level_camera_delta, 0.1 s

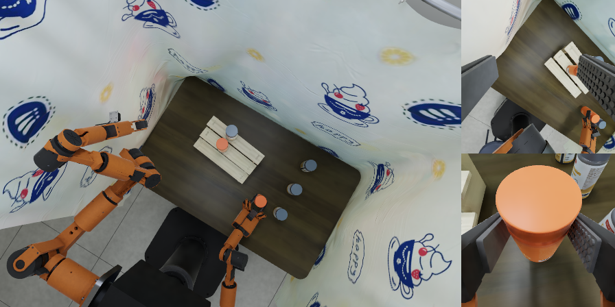R 133 1410 -72, 49 65 59, 76 1 -65, 50. L -312 987 188, 14 95 28, 97 -18 15, 73. Camera 1520, 0 100 10, 100 0 0

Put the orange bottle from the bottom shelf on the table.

R500514500500500500497 L500500500500500500500
